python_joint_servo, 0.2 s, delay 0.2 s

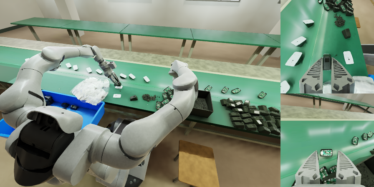R joints 16 -36 -119 -54 128 -35 -36, 799 -408 85, 59 -30 -75, -24 -95 19, 86. L joints -23 33 137 -55 -67 7 -64, 642 183 64, 7 -45 -89, -99 -17 0, 34. Camera -82 -273 751, 67 21 -71, 30 -95 1
right.servo_j([0.282, -0.634, -2.081, -0.939, 2.226, -0.619, -0.621])
right.gripper.move(0.086)
left.servo_j([-0.408, 0.581, 2.389, -0.959, -1.171, 0.127, -1.120])
left.gripper.move(0.034)

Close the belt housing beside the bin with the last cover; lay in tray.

right.gripper.move(0.087)
left.servo_j([-0.373, 0.557, 2.382, -0.934, -1.174, 0.126, -1.100])
left.gripper.move(0.030)
